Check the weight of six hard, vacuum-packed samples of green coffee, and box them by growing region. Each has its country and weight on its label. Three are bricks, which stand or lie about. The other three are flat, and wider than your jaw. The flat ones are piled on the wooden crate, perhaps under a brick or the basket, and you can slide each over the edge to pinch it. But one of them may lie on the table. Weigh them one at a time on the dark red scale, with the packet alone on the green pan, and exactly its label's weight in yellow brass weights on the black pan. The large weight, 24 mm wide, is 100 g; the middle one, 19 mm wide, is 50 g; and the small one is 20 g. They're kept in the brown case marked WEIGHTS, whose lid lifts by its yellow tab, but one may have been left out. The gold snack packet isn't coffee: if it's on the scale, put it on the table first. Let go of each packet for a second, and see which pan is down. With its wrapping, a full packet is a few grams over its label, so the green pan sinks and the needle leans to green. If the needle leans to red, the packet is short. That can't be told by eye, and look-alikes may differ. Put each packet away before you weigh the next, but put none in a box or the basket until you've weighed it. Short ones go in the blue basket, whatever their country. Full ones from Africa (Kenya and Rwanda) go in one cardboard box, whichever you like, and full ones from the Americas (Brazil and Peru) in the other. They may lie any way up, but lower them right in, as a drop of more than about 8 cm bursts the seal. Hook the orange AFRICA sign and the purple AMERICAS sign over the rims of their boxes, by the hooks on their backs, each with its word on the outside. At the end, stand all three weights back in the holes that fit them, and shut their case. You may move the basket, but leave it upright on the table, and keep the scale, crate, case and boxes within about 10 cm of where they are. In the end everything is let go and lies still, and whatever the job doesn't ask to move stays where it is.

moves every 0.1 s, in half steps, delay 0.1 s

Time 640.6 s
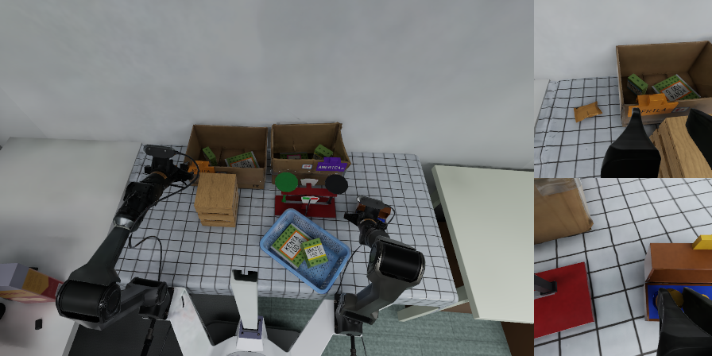C557 R593747370522570568596499471015 L433693387514557581599500483048

R498518498
R498514494
R498510496
R500510496
R498510496
R498510496
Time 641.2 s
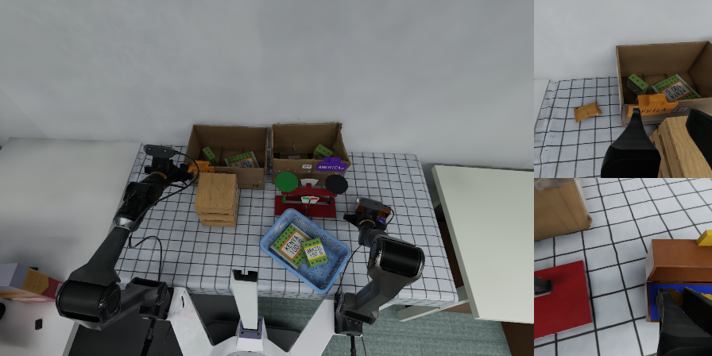C557 R593748370522571568596499471015 L433693387514557581599500483048

R498508498
R500506498
hold
hold
hold
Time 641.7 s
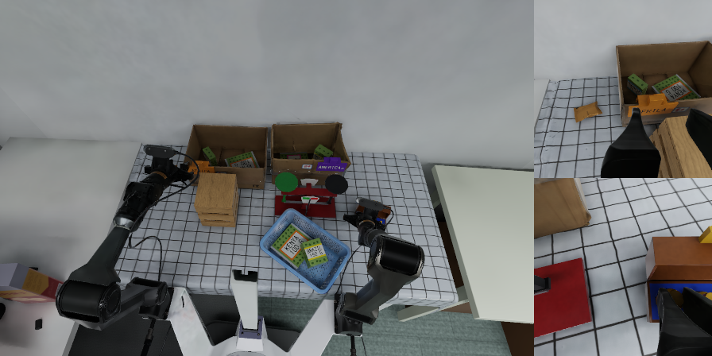C557 R593749369521571567596499470015 L433693387514557581599500483048

hold
R500500500498500500515
R500500500498500500515
R500500498498500500509
hold
hold
